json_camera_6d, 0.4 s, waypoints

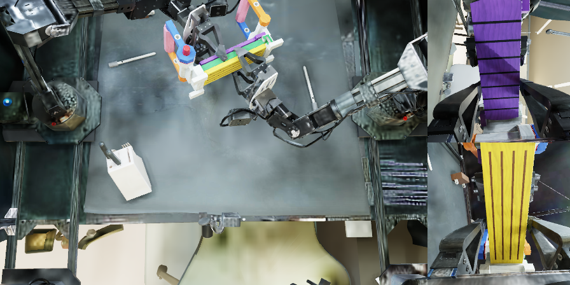R 52 -197 846, -64 -75 16, 12 -31 -94, 62. L 16 -185 835, 65 75 -14, 13 -29 -95, 54. Camera 1039, -1 -18 -98
{"right": {"position": [0.052, -0.197, 0.846], "rotation": [-0.756, 0.587, -0.291, 0.124, -0.308, -0.943], "gripper": 0.062}, "left": {"position": [0.016, -0.185, 0.835], "rotation": [0.750, -0.596, 0.286, 0.131, -0.290, -0.948], "gripper": 0.054}}

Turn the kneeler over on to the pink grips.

{"right": {"position": [0.047, -0.204, 0.846], "rotation": [-0.750, 0.595, -0.287, 0.120, -0.304, -0.945], "gripper": 0.063}, "left": {"position": [0.016, -0.185, 0.836], "rotation": [0.748, -0.600, 0.284, 0.130, -0.287, -0.949], "gripper": 0.012}}
